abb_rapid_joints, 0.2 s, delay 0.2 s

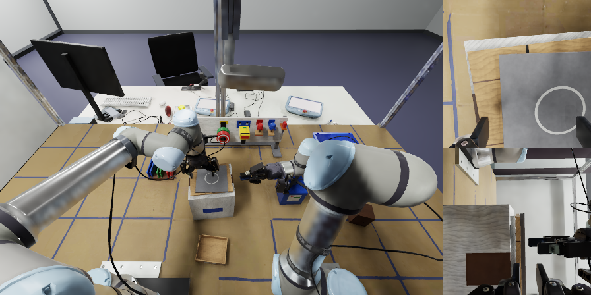R joints 74 -71 112 -42 -28 91, 405 -100 231, -20 98 -1, 0 1 100, 21. L joints -108 -87 -108 -73 84 -20, 393 72 250, 0 -10 -99, 3 -99 10, 87. Camera -70 -12 926, 68 1 -73, 0 -100 0
T_ROB_R: MoveAbsJ [74.1,-71.0,112.0,-42.0,-27.5,91.0], vmax, fine, tool0;
T_ROB_R: g_MoveTo 20.8;
T_ROB_L: MoveAbsJ [-108.4,-87.3,-107.8,-73.4,84.3,-20.0], vmax, fine, tool0;
T_ROB_L: g_MoveTo 87.2;

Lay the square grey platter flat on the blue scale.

T_ROB_R: g_MoveTo 21.0;
T_ROB_L: MoveAbsJ [-109.9,-89.4,-108.8,-70.0,84.4,-21.5], vmax, fine, tool0;
T_ROB_L: g_MoveTo 87.5;
